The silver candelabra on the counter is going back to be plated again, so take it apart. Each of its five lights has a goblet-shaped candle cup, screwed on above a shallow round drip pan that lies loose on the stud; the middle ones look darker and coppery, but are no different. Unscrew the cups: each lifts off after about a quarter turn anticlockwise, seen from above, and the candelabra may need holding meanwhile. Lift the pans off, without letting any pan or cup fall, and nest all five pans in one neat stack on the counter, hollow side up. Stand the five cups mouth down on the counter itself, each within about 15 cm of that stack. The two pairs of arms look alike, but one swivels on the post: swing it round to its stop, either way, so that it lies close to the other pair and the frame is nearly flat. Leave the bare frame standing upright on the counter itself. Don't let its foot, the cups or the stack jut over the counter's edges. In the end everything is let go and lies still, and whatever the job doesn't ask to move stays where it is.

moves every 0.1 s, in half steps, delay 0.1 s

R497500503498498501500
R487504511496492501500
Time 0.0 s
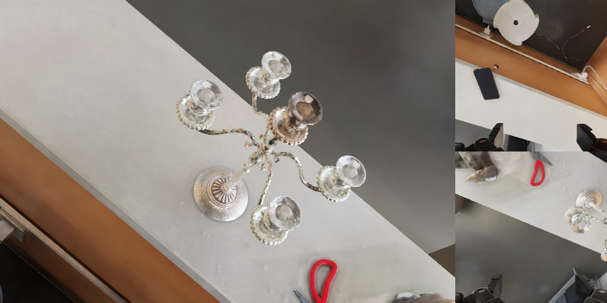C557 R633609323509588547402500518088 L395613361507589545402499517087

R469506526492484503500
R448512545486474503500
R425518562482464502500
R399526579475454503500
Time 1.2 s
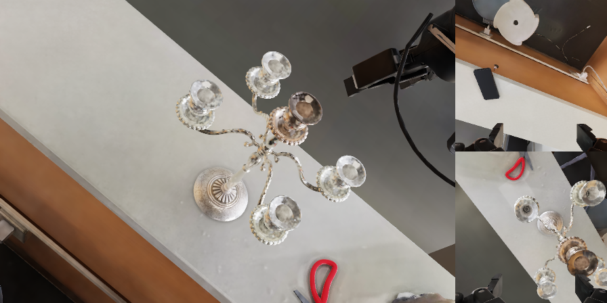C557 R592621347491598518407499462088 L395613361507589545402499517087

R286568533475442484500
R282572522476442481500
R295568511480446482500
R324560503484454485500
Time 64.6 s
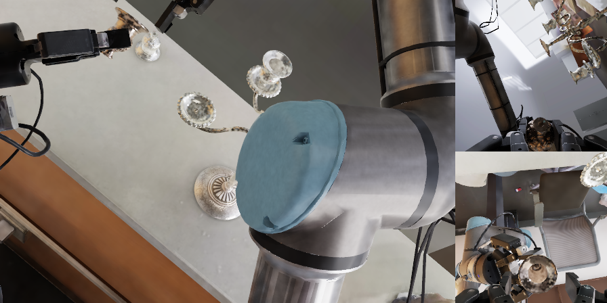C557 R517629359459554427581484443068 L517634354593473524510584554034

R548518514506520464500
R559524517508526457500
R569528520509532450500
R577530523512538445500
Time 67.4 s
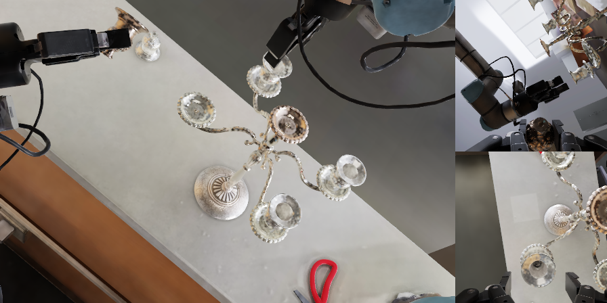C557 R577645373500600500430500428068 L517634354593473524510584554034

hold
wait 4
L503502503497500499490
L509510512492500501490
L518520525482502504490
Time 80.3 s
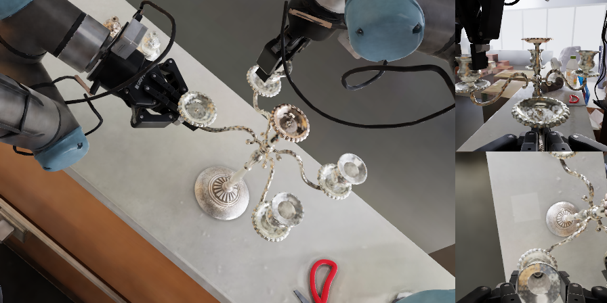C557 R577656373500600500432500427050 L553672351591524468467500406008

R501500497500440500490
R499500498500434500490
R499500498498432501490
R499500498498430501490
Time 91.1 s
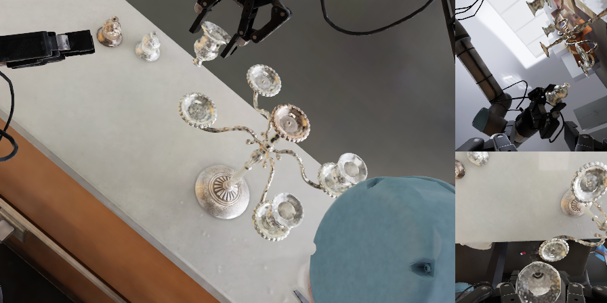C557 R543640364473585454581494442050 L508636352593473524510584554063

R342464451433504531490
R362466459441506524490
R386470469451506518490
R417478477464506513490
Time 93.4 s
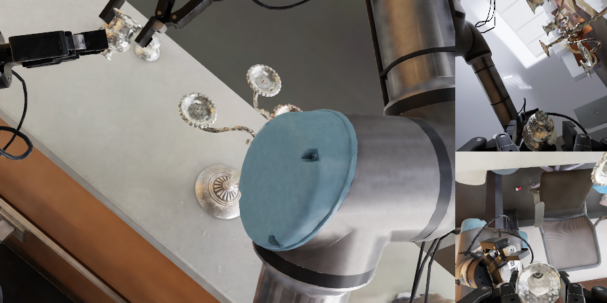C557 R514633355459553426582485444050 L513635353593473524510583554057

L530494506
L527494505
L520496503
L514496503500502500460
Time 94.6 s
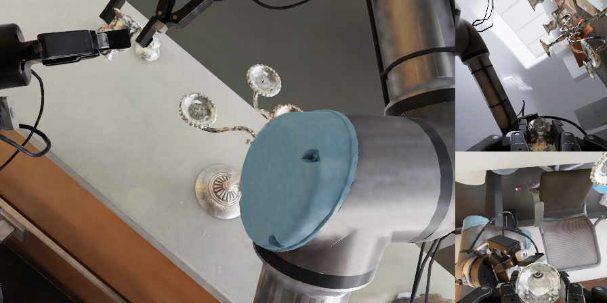C557 R514633355459553426582485444050 L517634354593473524511584554034

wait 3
R501500502500502500518
R501500502500502500518
R500498500500502500518
R500498500500500500518
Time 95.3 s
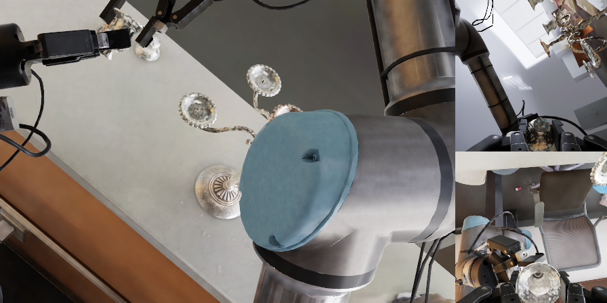C557 R515633355459553426582485444050 L517635354593473524510584554034

R501494504500500500518
R505490502
R506488504
R507490506
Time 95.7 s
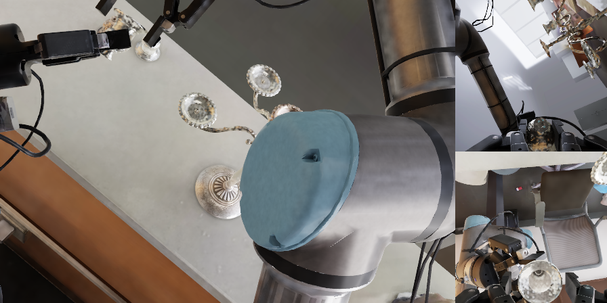C557 R514632356458553426581486444068 L518635354593473524510584554034

R507490508
R505492509
R505492507
R505494507
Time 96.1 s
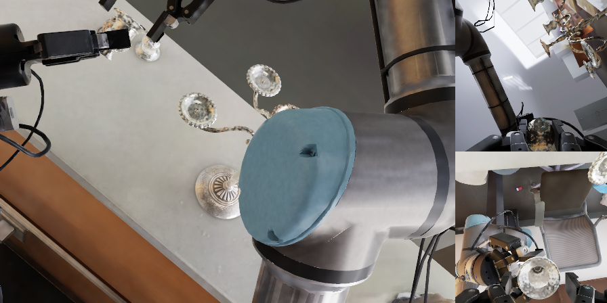C557 R515631357458553426581486444068 L517634354593473524511583554034

R504494505
R506494504
R506494504
R506496504
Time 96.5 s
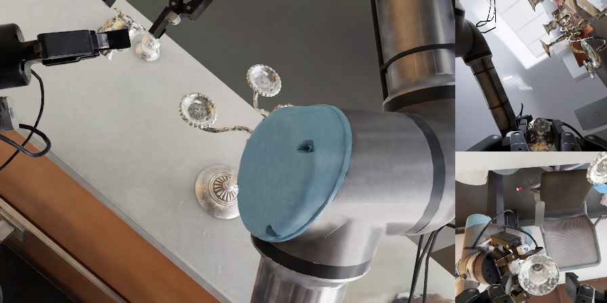C557 R515630357458553426581486444068 L517634354593473524511583554034

R504496505
R504496505
R504496505
R504496505
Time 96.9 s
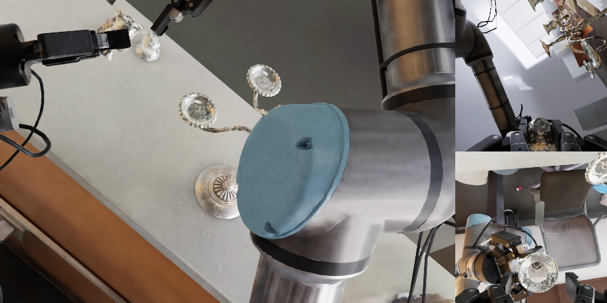C557 R516629358458553426581486444068 L517634354593473524511583554034

R504496505
R504496505
R503496503
R503498501
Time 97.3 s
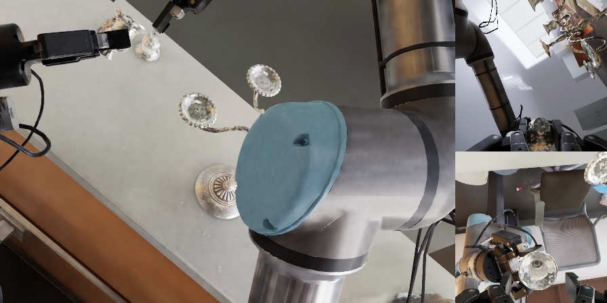C557 R516628359458553426581486444068 L517634354593473524511583554034

hold
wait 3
R504500499
R511498496502504493500
R523494492502506487500
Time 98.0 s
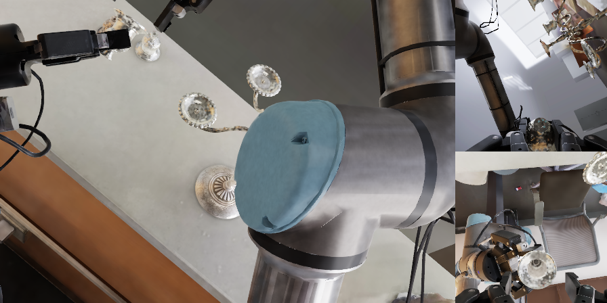C557 R516628359459553426581485444068 L517634354593473524511583554034

R537490484504512477500
R551482477505518468500
R567480469509524461500
R581480460510530452500
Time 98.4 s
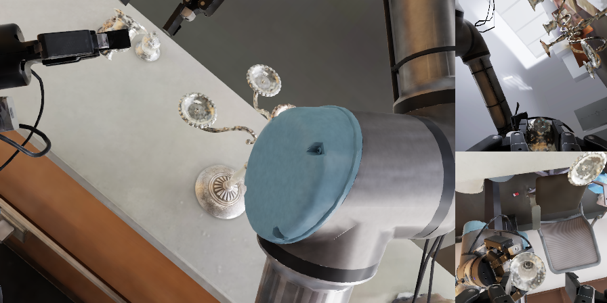C557 R520628357460557428578479440068 L517634354593473524511583554034

R592484449514538444500
R604488441516546439500
R611494430516552434500
R616502421520560433500
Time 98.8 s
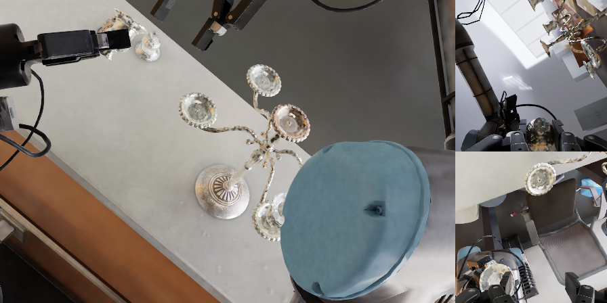C557 R531626352464569437562467429068 L517634354593473524511583554034

R622510413521568430500
R624520408524574432500
R624530402527580433500
R620542398527584435500
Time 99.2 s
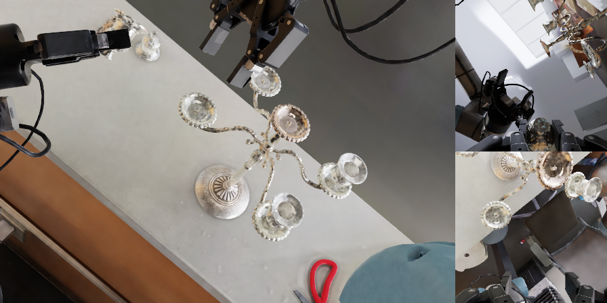C557 R547627341473585454525460412068 L517634354593473524511583554034

R616550398529588438500
R612558397531588444500
R605564402532588448500
R598568407532586454500
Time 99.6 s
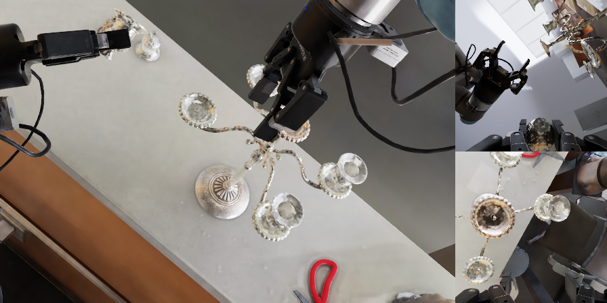C557 R560632330482594471487468406068 L517634354593473524511583554034

R589570412532584460500
R579568420530578466500
R570564430528570471500
R557558441525560476500
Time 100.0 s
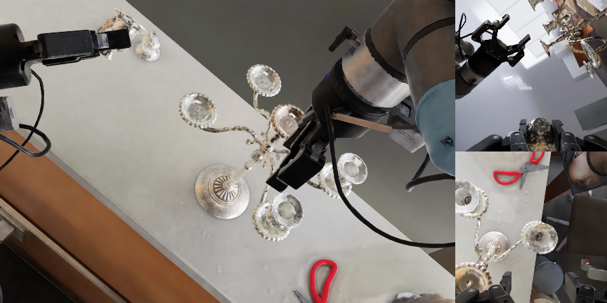C557 R571640320492599488451486414068 L517634354593473524511583554034

R545548454521548482500
R532536465515534488500
R520524478510522492500
R512514487505512496500
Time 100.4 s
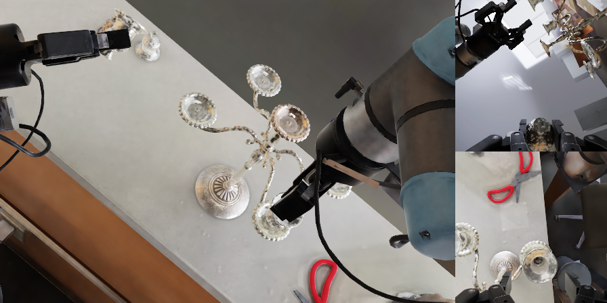C557 R577646314499600498433498425068 L517634354593473524511583554034

R506508493504506499500
R503504497
hold
hold
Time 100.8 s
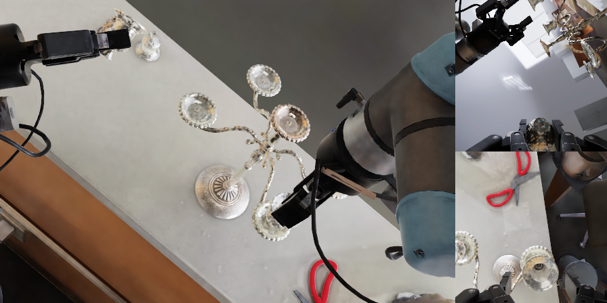C557 R578647313500600499431500428068 L517634354593473524511583554034

hold
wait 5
L501502504496500501490
L507512512489500504490
L515526529477502508490
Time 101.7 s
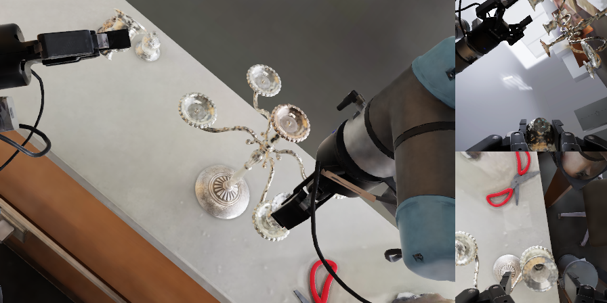C557 R578647313500600500430500428068 L518635354593473524510584554034

L523544547462502514490
L529562568445502518490
L533584586429502522490
L533602601413500525490
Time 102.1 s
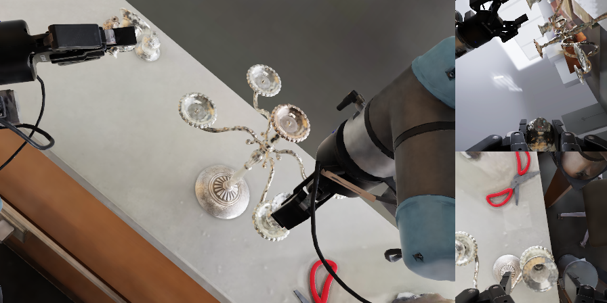C557 R578647313500600500430500428068 L520639359595481526507591541034

L529620613399496526490
L521638622387492529490
L511650628376486528490
L496658629370478528490
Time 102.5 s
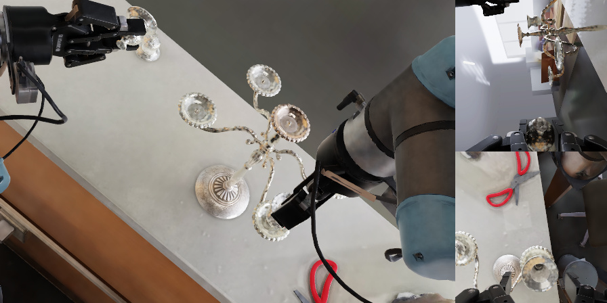C557 R578647313500600500430500428068 L524653372595503530496600503034

L482664626365470528490
L467664619363462527490
L453662609362456525490
L440656599366452523490
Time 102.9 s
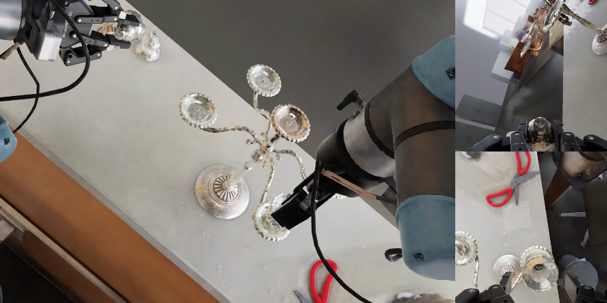C557 R578647313500600500430500428068 L523672387590532530487585449034

L431646585372448521490
L426634572380446521490
L426618559390446519490
L427602546402450519490
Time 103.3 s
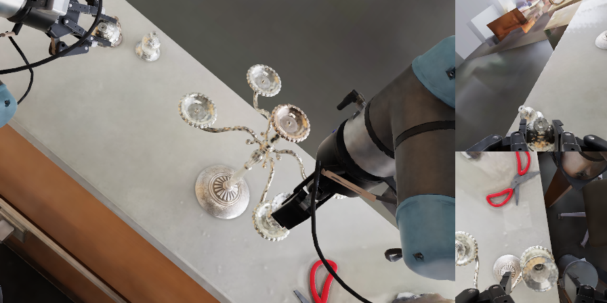C557 R578647313500600500431500428068 L514691399579557523498539408034

L434584535416454516490
L446566526433462514490
L459548517450472510490
L472530510469482507490
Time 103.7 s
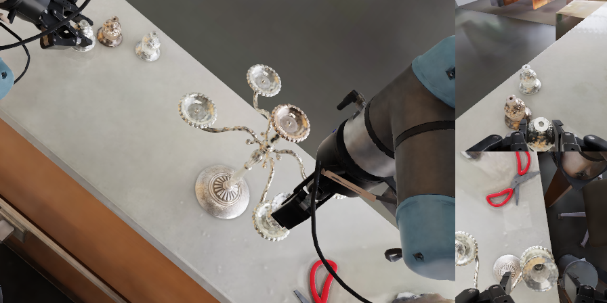C557 R578647313500600500431500428068 L508700403572568516512510401034

L483518506482490504490
L491510503491494503490
L494506502
L499504503
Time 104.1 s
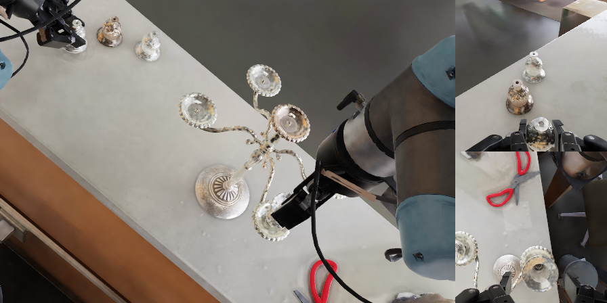C557 R578647313500600500431500428068 L505703404569571513518501402034

hold
hold
hold
hold
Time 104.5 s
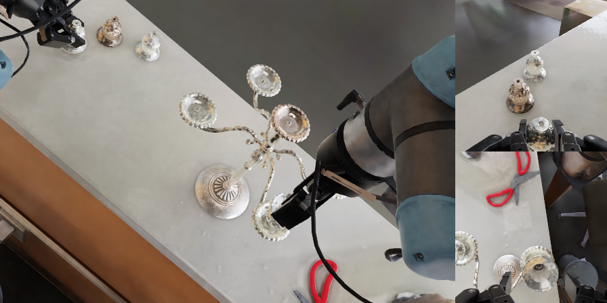C557 R578647313500600500431500428068 L505703404569571513519500402034

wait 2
L499512498
L499524498
L499522498
L499518498499500498528
L499510498499500498528
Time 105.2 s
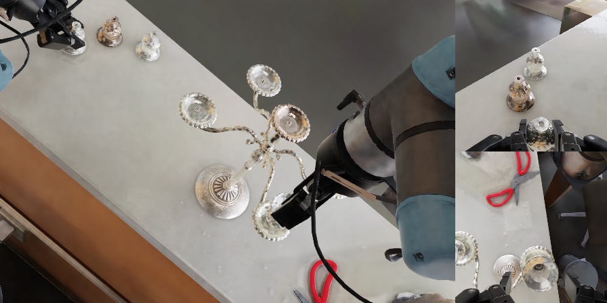C557 R578647313500600500431500428068 L505705404569571513519500402034

L499504498500500500528
L499502498500500500528
L497490499500500500528
L495480498500500500512
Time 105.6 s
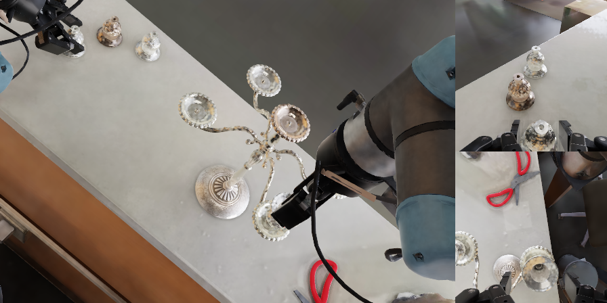C557 R578647313500600500431500428068 L505706404569571513519500402056

L493470498
L490460497
L490456497
L490456497
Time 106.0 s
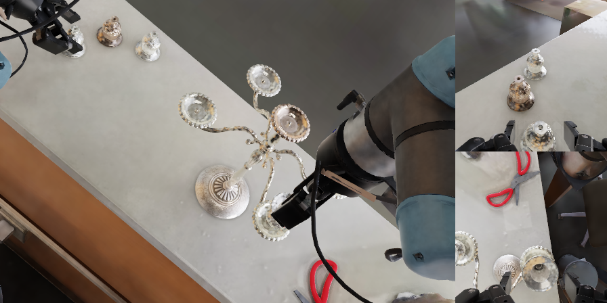C557 R578647313500600500431500428068 L504703404569571513519500402062

L490454497
L490454497
L490454497
L490454497
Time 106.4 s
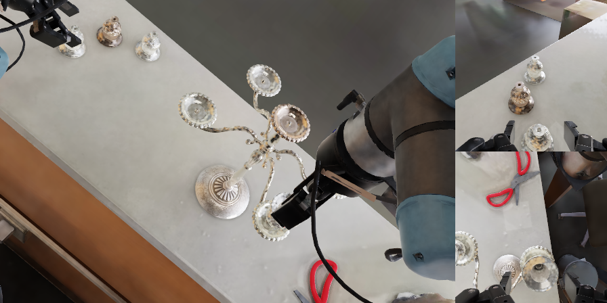C557 R578647313500600500431500428068 L503698404569571513519500402062

L493464498
L494474500
L496484499
L497490499
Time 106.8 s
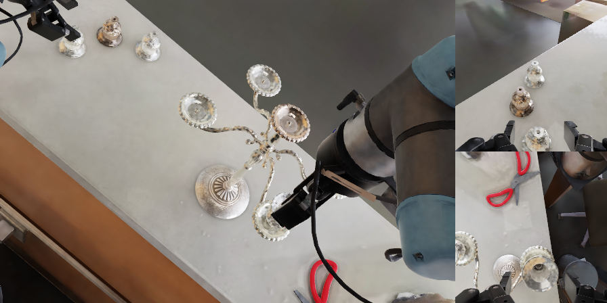C557 R578647313500600500431500428068 L502694404569571513519500402062

L500494500
L500496500
hold
hold
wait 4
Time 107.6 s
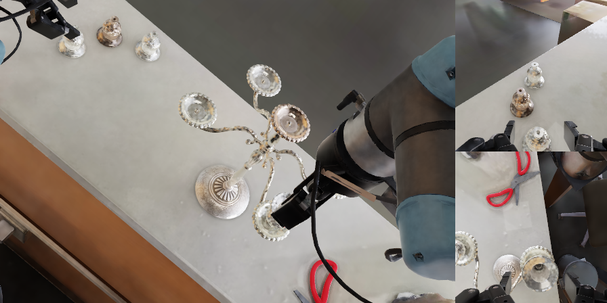C557 R578647313500600500431500428068 L502693404569571513519500402062

L518492491501504496500
L562474467500512483500
L620446426500524464500
L675418374499540445500
L706394318498556430500
L666412343498548443500
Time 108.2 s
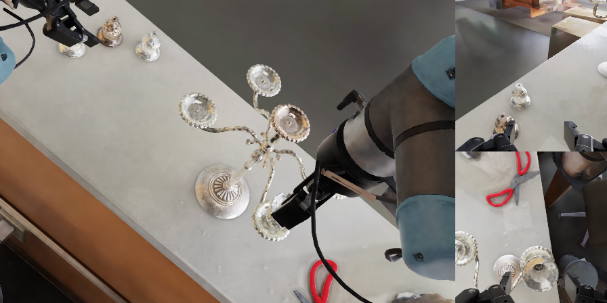C557 R578647313500600500431500428068 L514687396579561507510498401062

L655408311496556442500
L629412295496558444500
L608420290495560446500
L580436317497552456500
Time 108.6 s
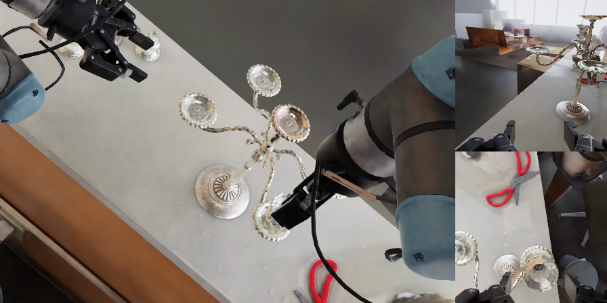C557 R578647313500600500431500428068 L534675374591539487487497401062

L550458369498536471500
L528478419498522484500
L514490457499512492500
L507498478499506496500
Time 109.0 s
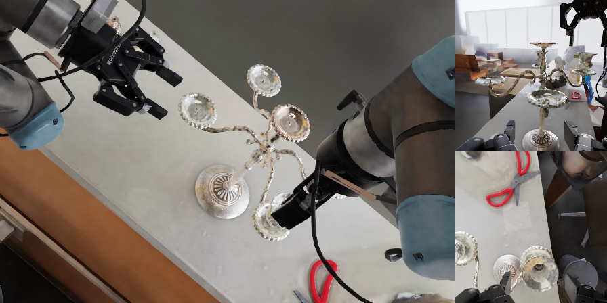C557 R578647313500600500431500428068 L542669357592526470470500405062

L503500490
L502502495
hold
hold
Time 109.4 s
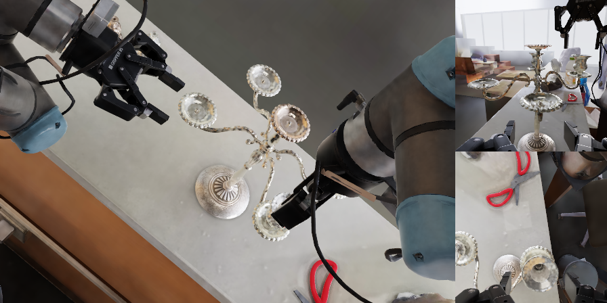C557 R578647313500600500431500428068 L542669355592524469468500405062

hold
hold
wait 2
R499508498 L509502497500500500478
R497516499 L519506493500500500478
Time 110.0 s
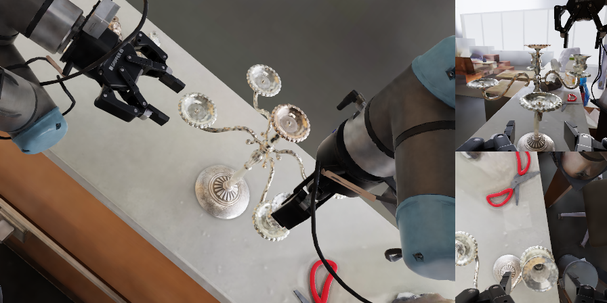C557 R578647313500600500431500428068 L543669355592524468468499405062

R497524497 L527508488500500500478
R497528497 L533510486
R497530497 L537510484500500500486
R497532497 L539510484
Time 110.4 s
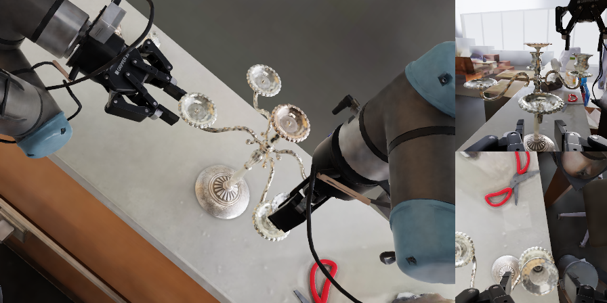C557 R578650312500600500431500428068 L545670354592524468468499405040

R497532499 L539510484
R498534501 L541510483
R498528501 L532508488
R500522500 L524506491
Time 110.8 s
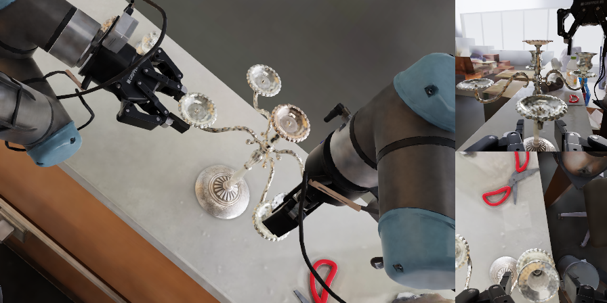C557 R577653312500600500431500428068 L550671352592524468468499405040

R500514500500500500460 L515504495500500500460
R500508500500500500460 L509502497500500500460
R500504500500500500460 L506502498502500499460
hold
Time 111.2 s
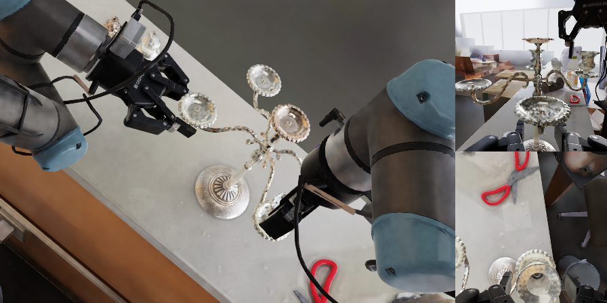C557 R577655312500600500431500428058 L552672351592524468468499405032

R501502502500500500460 L502500499500500500468
R501502502500500500460 L500500500500500500484
R500502500500500500460 L500500500500500500493
R500502500500500500460 L497500499500500500493
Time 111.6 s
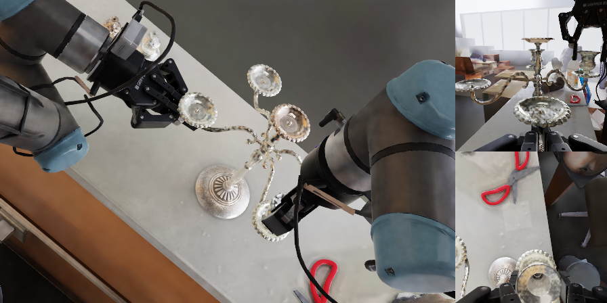C557 R577656312500600500431500428051 L553672351592524469468500405008

L497500499500500500493
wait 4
R500500500
hold
R500498500500484500490
R500498500500466500490
R500498500500450500490
R500500500500440500490
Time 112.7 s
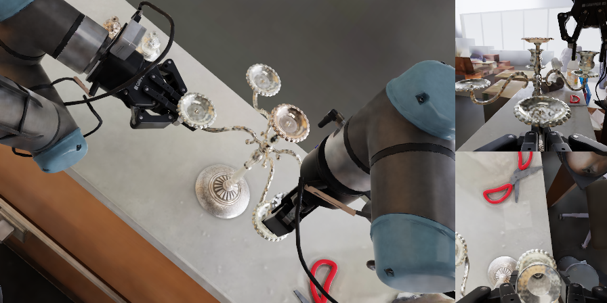C557 R577656312500600500435500424051 L552672351592524469468500405008

R500500500500436500490
R500500500500432500490
R500500500500432500490
R500500500500430500490
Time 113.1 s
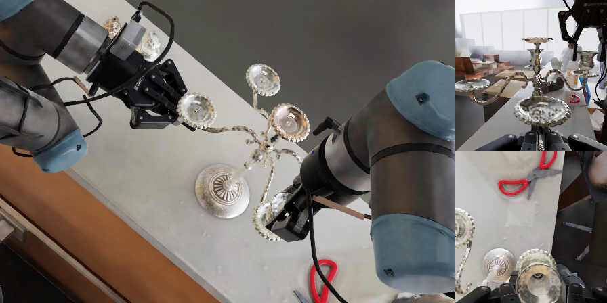C557 R577656312500600500457500410051 L552672351592524468468500405008

R500498500500430500490
R500498500500430500490
R500498500500430500490
R500498500500430500490
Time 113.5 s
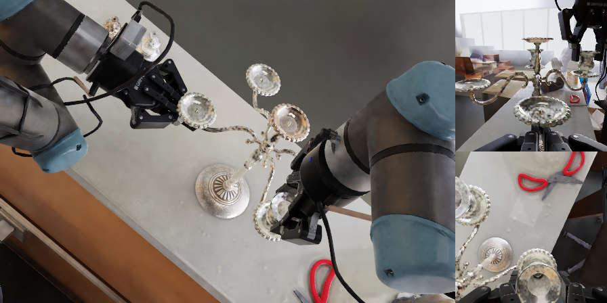C557 R577656312500600501485501401051 L553672351592524469468500405008

R500500500500430500490
R500500500500430500490
R500498500500430500490
R500496500500430500490
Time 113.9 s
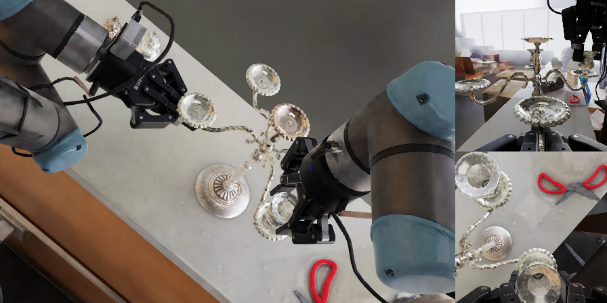C557 R577656312500600501514501401051 L552672351592524469468500405008

R500494500500430500490
R500492500500430500490
R500490500500430500490
R500490500500430500490
